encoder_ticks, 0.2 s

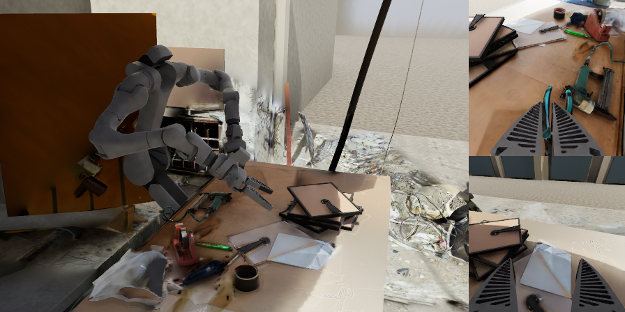R joints -77 -64 12 -111 65 -48 2, 631 -374 208, 79 21 -57, 26 -97 1, 120. L joints 51 82 42 -147 -66 43 1, 363 51 106, 31 -57 -76, -88 -47 -2, 16. Camera 972 -1663 854, -32 88 -34, 94 34 0
1175,1323,2189,790,2789,1503,2073,120,2623,2986,2531,370,1293,2541,2056,16

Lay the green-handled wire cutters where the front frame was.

1175,1323,2189,790,2789,1503,2073,119,2775,3055,2409,373,1274,2484,2051,0
